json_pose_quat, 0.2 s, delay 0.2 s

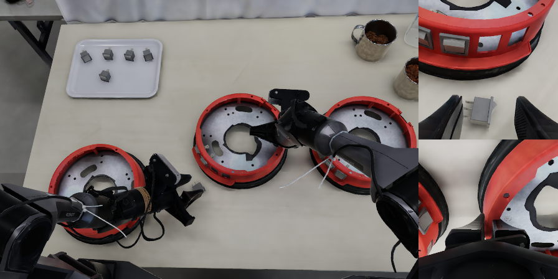R 338 -104 63, 27 -2 -96, 5 100 0, 8. L 211 107 60, 43 -62 -66, -73 -67 15, 43. Camera 0 1 853, 38 8 -92, 6 -100 -7
{"right": {"position": [0.338, -0.104, 0.063], "rotation": [0.136, 0.027, 0.990, -0.004], "gripper": 0.008}, "left": {"position": [0.211, 0.107, 0.060], "rotation": [0.226, 0.845, -0.341, 0.345], "gripper": 0.043}}

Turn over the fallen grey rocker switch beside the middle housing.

{"right": {"position": [0.331, -0.105, 0.054], "rotation": [0.123, 0.021, 0.992, -0.013], "gripper": 0.000}, "left": {"position": [0.219, 0.105, 0.048], "rotation": [0.237, 0.817, -0.403, 0.338], "gripper": 0.054}}
